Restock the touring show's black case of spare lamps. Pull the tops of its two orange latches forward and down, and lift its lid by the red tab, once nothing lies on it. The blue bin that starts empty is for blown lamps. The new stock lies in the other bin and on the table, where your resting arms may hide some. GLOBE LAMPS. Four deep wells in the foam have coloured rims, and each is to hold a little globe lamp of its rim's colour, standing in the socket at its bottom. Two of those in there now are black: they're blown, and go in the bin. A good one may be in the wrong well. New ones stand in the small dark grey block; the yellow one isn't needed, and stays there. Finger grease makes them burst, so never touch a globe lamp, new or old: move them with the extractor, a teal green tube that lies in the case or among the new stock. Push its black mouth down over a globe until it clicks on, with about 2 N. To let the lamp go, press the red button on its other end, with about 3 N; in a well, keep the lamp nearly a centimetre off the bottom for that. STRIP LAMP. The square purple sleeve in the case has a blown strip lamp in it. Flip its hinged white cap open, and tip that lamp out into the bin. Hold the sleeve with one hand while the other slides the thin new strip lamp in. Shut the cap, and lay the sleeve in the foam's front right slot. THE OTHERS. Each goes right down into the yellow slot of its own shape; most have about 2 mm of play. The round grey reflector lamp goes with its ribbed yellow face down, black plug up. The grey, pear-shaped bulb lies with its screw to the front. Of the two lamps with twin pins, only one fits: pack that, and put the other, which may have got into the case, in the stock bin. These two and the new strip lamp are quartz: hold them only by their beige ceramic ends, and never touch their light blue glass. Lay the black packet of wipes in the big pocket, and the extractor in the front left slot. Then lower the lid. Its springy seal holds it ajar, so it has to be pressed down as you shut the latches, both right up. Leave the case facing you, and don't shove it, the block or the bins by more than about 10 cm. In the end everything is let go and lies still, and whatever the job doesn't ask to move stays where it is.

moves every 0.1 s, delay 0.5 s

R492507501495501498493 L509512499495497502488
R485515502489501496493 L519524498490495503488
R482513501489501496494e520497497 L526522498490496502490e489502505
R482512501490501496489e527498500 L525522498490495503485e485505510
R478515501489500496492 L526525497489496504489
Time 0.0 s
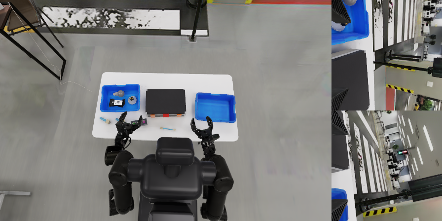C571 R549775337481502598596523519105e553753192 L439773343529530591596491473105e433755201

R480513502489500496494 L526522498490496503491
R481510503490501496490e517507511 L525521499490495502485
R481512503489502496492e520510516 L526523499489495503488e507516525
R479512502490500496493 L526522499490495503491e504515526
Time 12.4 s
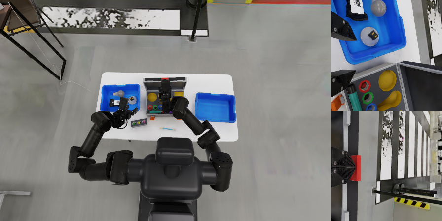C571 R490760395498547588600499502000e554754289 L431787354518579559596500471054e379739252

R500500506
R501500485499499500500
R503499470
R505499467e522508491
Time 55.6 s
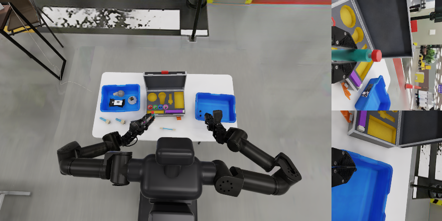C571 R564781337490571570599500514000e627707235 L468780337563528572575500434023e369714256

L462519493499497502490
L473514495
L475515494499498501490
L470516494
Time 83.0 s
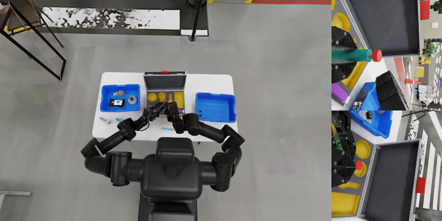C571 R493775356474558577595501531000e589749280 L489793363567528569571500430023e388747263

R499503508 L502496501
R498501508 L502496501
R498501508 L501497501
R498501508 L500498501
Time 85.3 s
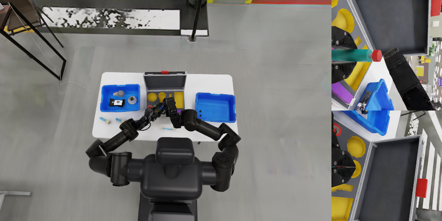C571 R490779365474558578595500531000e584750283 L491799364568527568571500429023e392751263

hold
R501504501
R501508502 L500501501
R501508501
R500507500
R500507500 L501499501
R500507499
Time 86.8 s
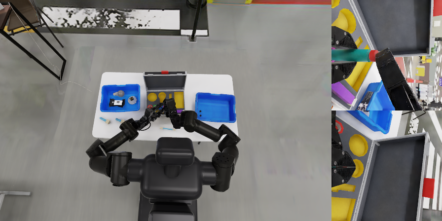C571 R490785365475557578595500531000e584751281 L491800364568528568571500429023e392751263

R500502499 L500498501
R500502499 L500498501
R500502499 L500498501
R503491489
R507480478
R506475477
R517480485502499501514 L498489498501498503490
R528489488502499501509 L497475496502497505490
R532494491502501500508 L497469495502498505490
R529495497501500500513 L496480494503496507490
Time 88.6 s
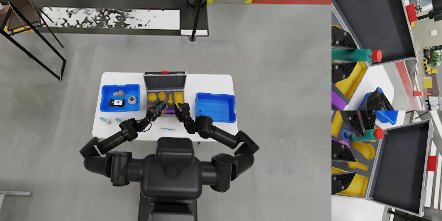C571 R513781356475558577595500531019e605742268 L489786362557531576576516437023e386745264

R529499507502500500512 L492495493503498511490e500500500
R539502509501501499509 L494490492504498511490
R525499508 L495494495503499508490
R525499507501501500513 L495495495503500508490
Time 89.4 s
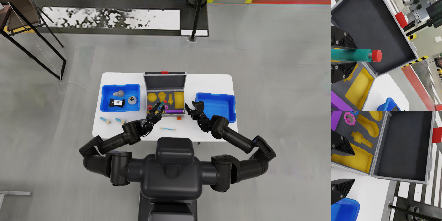C571 R536785360474558577595500531043e618729259 L485779358541536584574540447023e386744265

R500495502 L489500493503503517490
R500495502 L489500493503505519490
R499495503 L490502494502506519490
R499495503 L489507495500506520490
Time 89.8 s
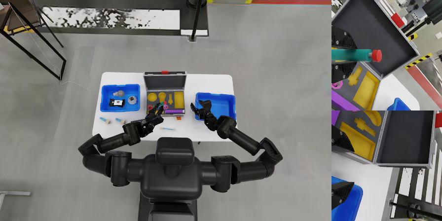C571 R547786362475559577595500531055e621723256 L483777356537538585567552447023e385742267

R499494503 L491510496499506520490
R499495502 L493514499497505519490
R498497501 L493518500494505518490
R499498501 L494519501491504517490
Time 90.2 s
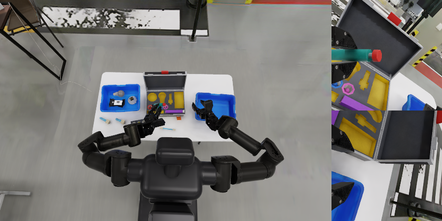C571 R549787363475559577595500531056e622722255 L479776353532543585551568447023e385740272

L493519503489502517490
L495516503487500514490
L491514507484498515490e527447557
L492512508481497515490e531448553
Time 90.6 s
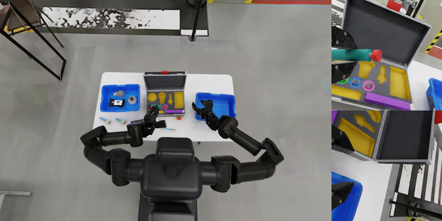C571 R549786363475558577595500531056e622722255 L476781352526554580526576441023e388737281

L492510510481497515490e533450545
L492507513484497513490
L492512507484497511490
L493512505484497511490
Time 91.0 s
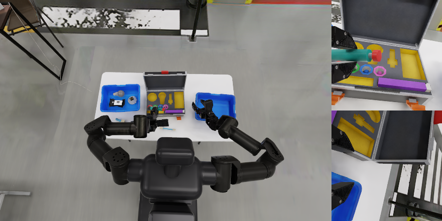C571 R549785363475558578595500531056e622722255 L475789350518569570511569428023e395729296

L494512505484497511490e533466519
L494511505484498511490e536463517
L491511508485498512490
L490511507485497512490
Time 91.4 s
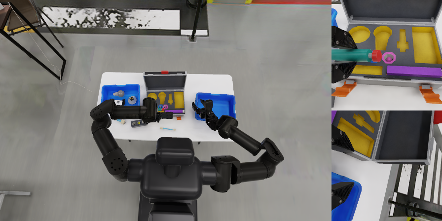C571 R549785363475558578595500531056e622722255 L474794352503588548502548412023e408713312

L491512506484497512490
L492513507490498509490e535486504
L492513507496498506490e522495502
L492512502497498504490
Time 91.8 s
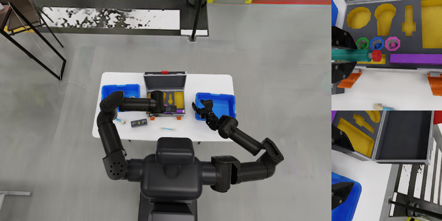C571 R549785363475558578595500531056e622722255 L474799351489596524500524403023e421701319

L495509502497499502490
L495509501497499502490
L495509501498499503490
L496510500498499503490
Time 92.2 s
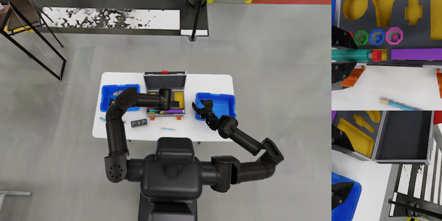C571 R549785363475558578595500531056e622722255 L473804353477597506500506400023e436695322

L496510500497499502490
L495506501
L495503501
L496502500
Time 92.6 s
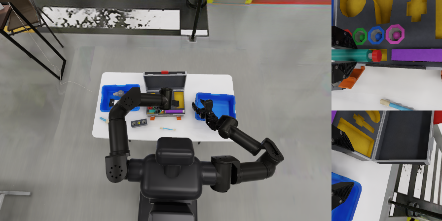C571 R549785363475558578595500531056e622722255 L472807353475597502500502400023e440695322

L497502500
L497502500
L496501500
L497501500
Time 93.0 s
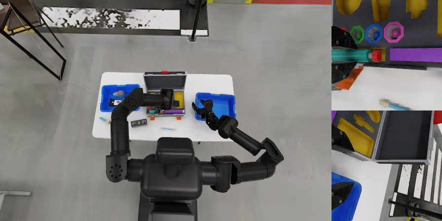C571 R549785363475558578595500531056e622722255 L472809353473596499501499400023e442697322

L498500500
hold
hold
hold
L502501501
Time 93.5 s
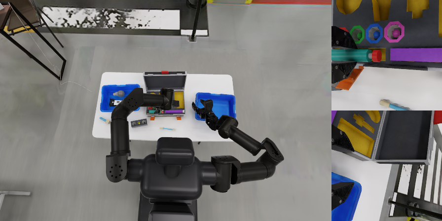C571 R549785363475558578595500531056e622722255 L472810353473596499501499400023e443697322

L505502502500500498490
L506503502
L503503501
L502504501
L502505501e497509500
L502505500e497510500
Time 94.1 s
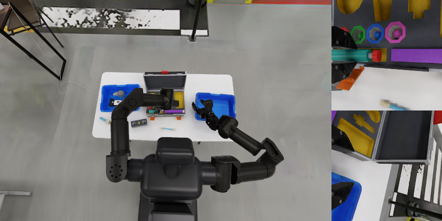C571 R549785363475558578595500531056e622722255 L472810353473596499501499400023e443697322

L502507498
L502507499
L502504500
L502502500
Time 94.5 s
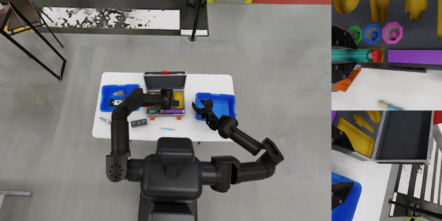C571 R549785363475558578595500531056e622722255 L472811354474597499501499400023e442698322

hold
hold
hold
hold
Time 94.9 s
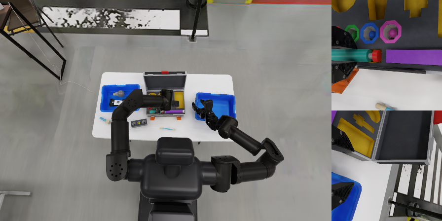C571 R549785363475558578595500531056e622722255 L472814354474597498502499400023e442701322

L500500500
hold
L500499500
L500498500
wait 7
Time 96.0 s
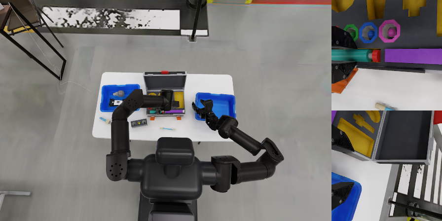C571 R549785363475558578595500531056e622722255 L473814354474597499501499400023e442701322

hold
L500500500500500500514
L500500500500500500514
L500500500500500500512
L500500500500500500505
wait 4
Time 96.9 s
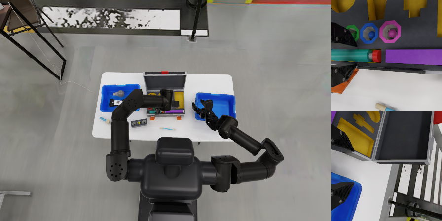C571 R549785363475558578595500531056e622722255 L472813354474597499501499400033e442701322

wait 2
L500476499501500499500
L500453499502500499500
L504458503510503494500
L506476501515505491500
L504489493514505490500
L507492493515506490500
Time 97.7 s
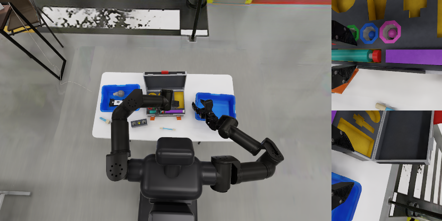C571 R549785363475558578595500531056e622722255 L472812353474597498501499400036e440700322

L506493493515506490500
L506493492514506489500e469502491
L505493493514505489500e471496490
L501491496516505491500
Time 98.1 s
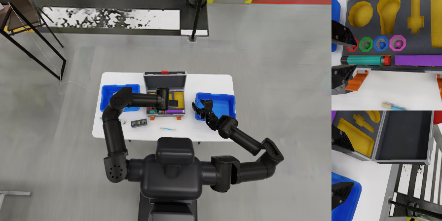C571 R549785363475558578595500531056e622722255 L472799355482597515498515401036e429694321

L502493494516505491500
L504495492514505490500
L504494493514505490500e476505486
L503493493515505491500e478505486
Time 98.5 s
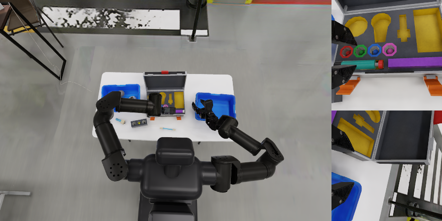C571 R549785363475558578595500531056e622722255 L475795353499593538494538408036e414699317

L505490492515505490500
L509489490514504489500
L517488489511503487500
L525487488509502485500
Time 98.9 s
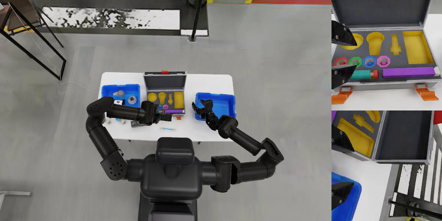C571 R549785363475558578595500531056e622722255 L476791353514580558495559420036e403702312

L530497494501501486507
L534509497493501488507
L528508503493500491505
L523512504489502494500e504508501
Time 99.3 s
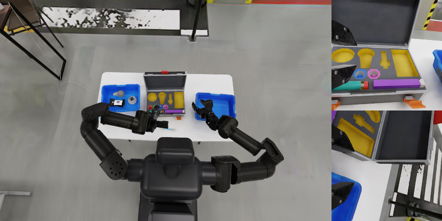C571 R549785363475558578595500531056e622722255 L480785351529561573502576435036e396705306

L521518505483503495500e502504501
L515515509482503497500
L510513508482504499500
L508509508483504499500
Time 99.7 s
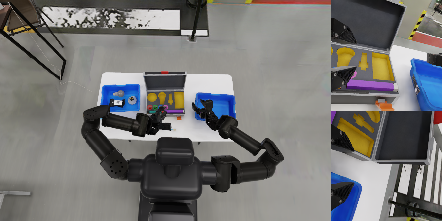C571 R549785363475558578595500531056e622722255 L492784349541555573515575435041e396709306

L507509508483504500500
L507509507482505500500
L507508508482505500500
L506508508484503500500
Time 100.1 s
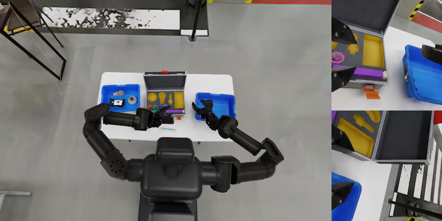C571 R549785363475558578595500531056e622722255 L500791350548568555515556418042e397710307

L506507507487503500500e512504507
L505506505489503500500e511506506
L504506504490502500500
L505506504490502500500
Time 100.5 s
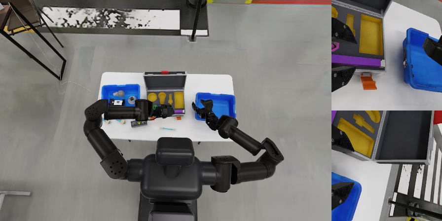C571 R549785363475558578595500531056e622722255 L503795351552580531509531405042e400706309

L505507503489502500500
L503506503491502500500
L501504502496501500500
L500503501
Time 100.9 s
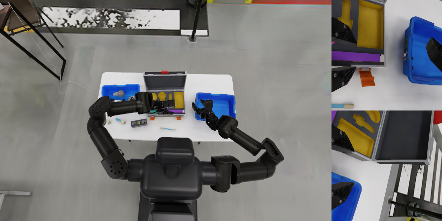C571 R549785363475558578595500531056e622722255 L505798353553584513504513401042e404707312

L501502499
L501502499
L500502499
L500502499
